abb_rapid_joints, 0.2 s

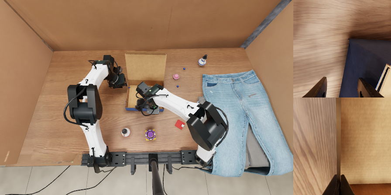R joints 44 112 78 -55 1 -44, 269 -8 64, 3 -1 -100, 100 -6 3, 2. L joints -2 128 96 -56 21 -8, 430 172 55, 3 -36 -93, 8 -93 36, 34. Camera 43 25 826, 36 0 -93, -3 -100 -1
T_ROB_R: MoveAbsJ [43.6,112.3,78.5,-55.0,1.5,-43.6], vmax, fine, tool0;
T_ROB_R: g_MoveTo 2.5;
T_ROB_L: MoveAbsJ [-1.6,127.8,96.2,-55.8,20.7,-7.7], vmax, fine, tool0;
T_ROB_L: g_MoveTo 33.7;

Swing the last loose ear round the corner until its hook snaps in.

T_ROB_R: MoveAbsJ [43.9,113.1,79.2,-54.4,1.3,-45.9], vmax, fine, tool0;
T_ROB_R: g_MoveTo 42.9;
T_ROB_L: MoveAbsJ [-2.2,128.9,96.7,-55.6,21.9,-7.7], vmax, fine, tool0;
